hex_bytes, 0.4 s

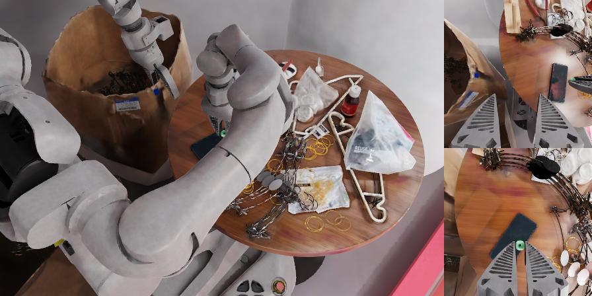R 4 1036 823, 5 99 10, 92 -1 -38, 20. L -175 981 952, 24 97 0, 68 -17 -71, 95. Camera 1104, 0 80 59, 100 0 0

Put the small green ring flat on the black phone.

7F57858E88048027F8DC1800800800800800800330
